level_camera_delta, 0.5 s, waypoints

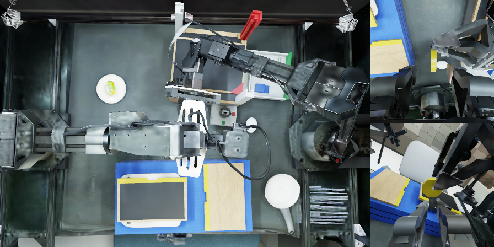R 28 628 27, -12 14 -98, -87 -50 4, 11. L 42 584 13, 26 97 4, 6 -6 100, 41. Camera 848, 2 100 8, 100 -2 0

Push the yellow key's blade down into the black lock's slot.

R500500500500500500489 L501518505500499501499
